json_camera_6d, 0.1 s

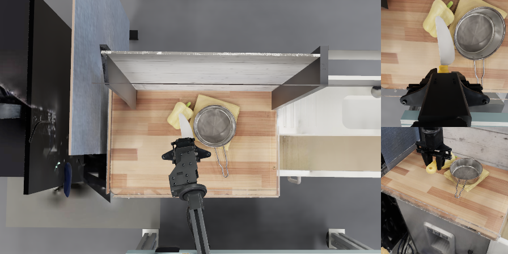R -8 63 969, 1 6 100, 100 -5 -1, 24. Camera 1051, 0 -5 -100
{"arm": {"position": [-0.008, 0.063, 0.969], "rotation": [-0.054, -0.997, 0.057, 0.999, -0.054, -0.008], "gripper": 0.024}}

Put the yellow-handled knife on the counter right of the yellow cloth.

{"arm": {"position": [0.022, 0.059, 0.967], "rotation": [-0.042, -0.998, 0.054, 0.999, -0.042, 0.002], "gripper": 0.000}}
